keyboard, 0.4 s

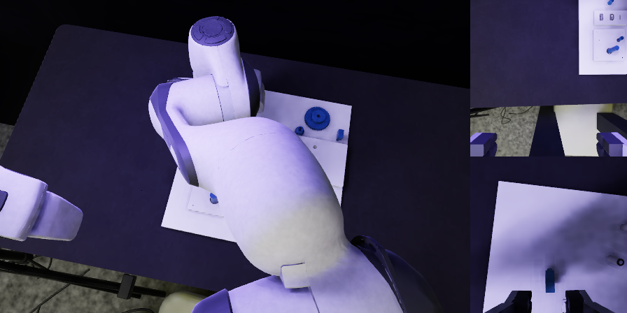R -36 745 376, 0 100 0, 100 0 -8, 26. L -291 493 87, 1 100 -2, 98 -1 -21, 78. Camera 807, 0 94 33, 100 0 0

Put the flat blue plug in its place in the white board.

R> f6 z2
